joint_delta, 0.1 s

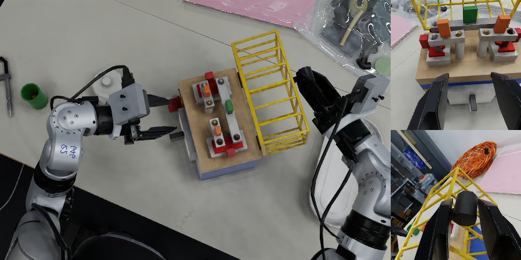R joints -63 -49 8 33 75 52 39, 422 -117 232, 61 79 -10, 60 -54 -59, 24. L joints -37 25 8 -37 10 72 -72, 299 75 161, 49 -76 -42, -84 -54 0, 42. Camera 101 -53 940, 24 9 -97, 37 -93 0

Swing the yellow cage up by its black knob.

R498504505537492490523490 L500501502499505506503501
